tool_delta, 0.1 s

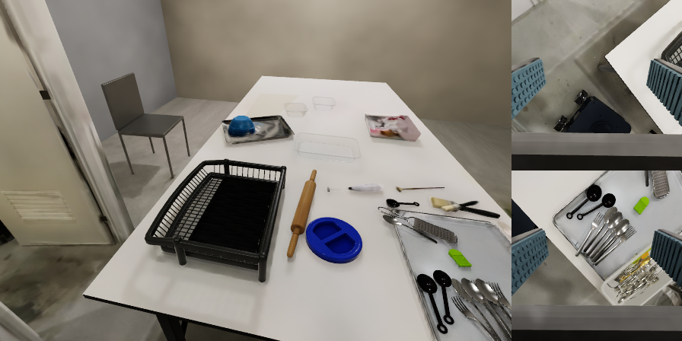R 499 291 240, -1 96 27, 77 -17 62, 84. L -496 280 256, -2 94 33, 77 -20 61, 84. Base. Head 0 34. Camera 618, 0 56 83, 100 -1 0

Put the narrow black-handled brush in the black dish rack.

R500500500 L500500500 B508498511
